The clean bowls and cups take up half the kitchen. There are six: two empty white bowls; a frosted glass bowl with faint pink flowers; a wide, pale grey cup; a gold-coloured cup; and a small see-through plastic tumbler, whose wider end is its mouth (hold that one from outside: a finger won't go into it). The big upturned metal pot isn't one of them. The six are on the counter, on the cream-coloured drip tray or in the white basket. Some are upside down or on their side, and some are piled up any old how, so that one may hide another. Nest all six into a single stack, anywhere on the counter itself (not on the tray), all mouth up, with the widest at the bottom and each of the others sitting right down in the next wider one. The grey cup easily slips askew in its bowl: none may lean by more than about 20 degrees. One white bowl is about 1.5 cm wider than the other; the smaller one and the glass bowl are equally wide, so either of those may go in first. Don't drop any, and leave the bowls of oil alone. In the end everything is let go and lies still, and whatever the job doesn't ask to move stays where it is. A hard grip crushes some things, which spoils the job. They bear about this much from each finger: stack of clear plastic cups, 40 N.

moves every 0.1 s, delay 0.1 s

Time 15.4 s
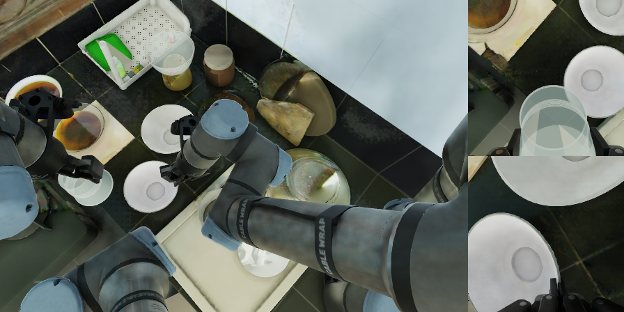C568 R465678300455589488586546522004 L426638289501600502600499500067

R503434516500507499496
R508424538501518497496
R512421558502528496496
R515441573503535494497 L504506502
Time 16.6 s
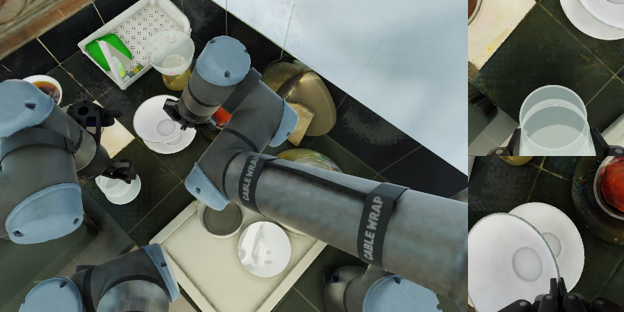C568 R472657332464592513589538475004 L437654293500600501600500500067

R500501505 L523531506
R500500503 L515520503
L509512502
L505506501
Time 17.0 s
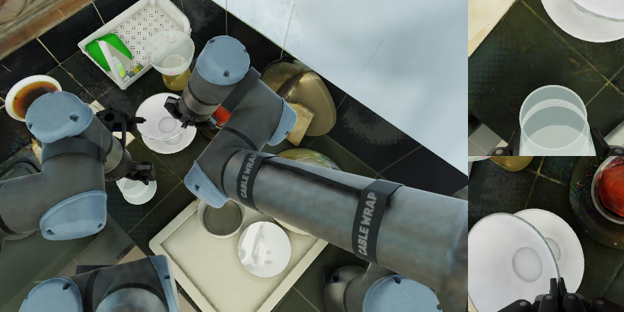C568 R472658333465593514588538473004 L444663295499600500600501500067

L502503500
hold
hold
hold
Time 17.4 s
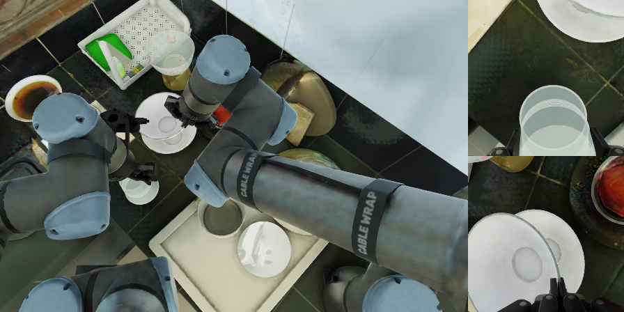C568 R472658333465592514588538472004 L444664295499600500600501500067

R500507500 L500508500
R500514500 L500515500
R500526500 L500526500
R501537499 L500534500499499500490
R501538499 L500534500
R501537499 L500532499
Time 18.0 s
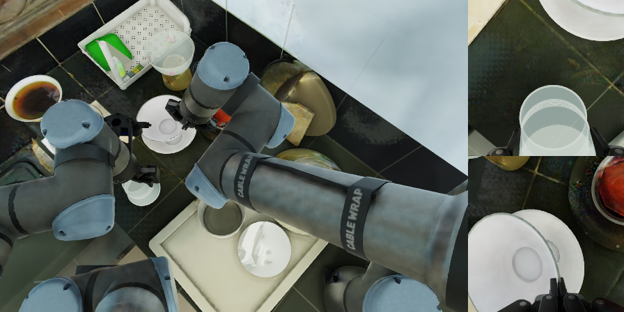C568 R472663334464592515588538472004 L444669295499600500600501500067

R501530499 L500526499
R501525499 L500522499
R501517499501500500514 L500515500500500500520
R501511499501500500511 L500510500500500500520
